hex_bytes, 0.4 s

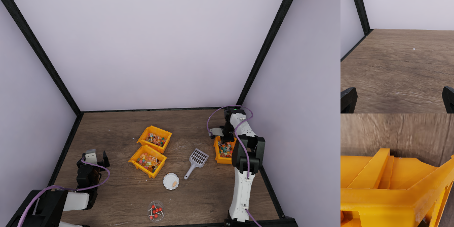R 332 835 520, 0 100 -2, 4 2 100, 11. L -383 775 395, -26 23 94, 97 5 25, 87. Camera 873, 1 75 66, 100 -1 0

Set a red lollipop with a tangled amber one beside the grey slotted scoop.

7FE8024FD7337E6808DC2800800800800800800000
